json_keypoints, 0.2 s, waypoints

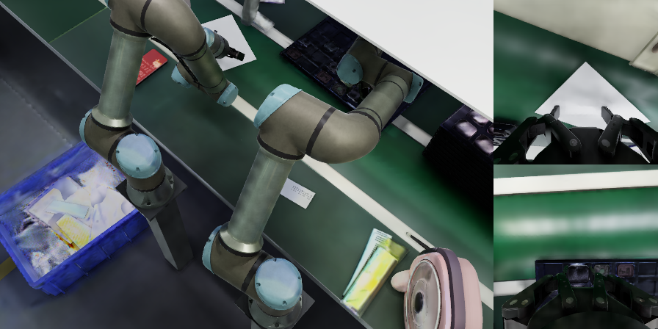R 670 -12 79, 0 0 -100, 6 100 0, 48. L 562 465 0, 55 17 -82, -30 96 0, 88. Camera -274 -411 1418, 34 32 -89, 69 -73 0
{"right": {"points": [670.9, -12.5, 199.2, 668.2, -46.2, 79.2, 672.5, 21.2, 79.2]}, "left": {"points": [495.3, 444.5, 98.2, 545.7, 516.2, 0.2, 577.5, 413.4, 0.4]}}

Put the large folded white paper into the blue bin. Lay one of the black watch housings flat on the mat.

{"right": {"points": [670.0, -13.1, 200.0, 668.1, -36.2, 80.0, 671.1, 10.0, 80.0]}, "left": {"points": [494.1, 443.9, 95.3, 543.3, 515.5, -3.3, 575.5, 412.8, -3.2]}}
